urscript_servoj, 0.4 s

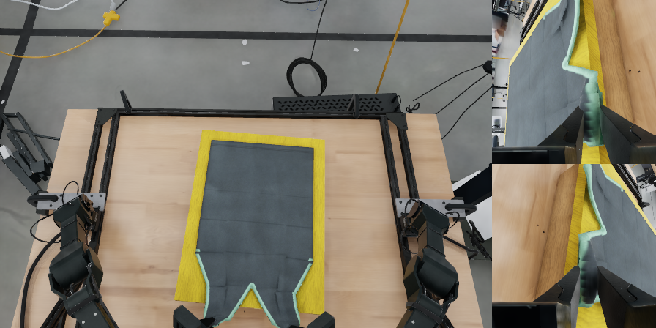R joints 56 137 120 -84 58 41, -278 -100 152, 56 64 -52, 65 5 76, 11. L joints -54 138 119 -83 -59 -35, -265 87 145, 59 -63 -50, -59 9 -80, 11. Camera -286 8 1040, 42 1 -91, 2 -100 0
servoj([0.9838, 2.3927, 2.0914, -1.4724, 1.0067, 0.7125]) # right
rq_move(218) # right
servoj([-0.9349, 2.4138, 2.0838, -1.4544, -1.0244, -0.6187]) # left
rq_move(219) # left

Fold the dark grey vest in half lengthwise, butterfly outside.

servoj([0.9613, 2.2994, 1.9283, -1.3662, 1.0113, 0.6683]) # right
rq_move(255) # right
servoj([-0.9041, 2.3289, 1.9332, -1.3371, -1.0274, -0.5525]) # left
rq_move(255) # left
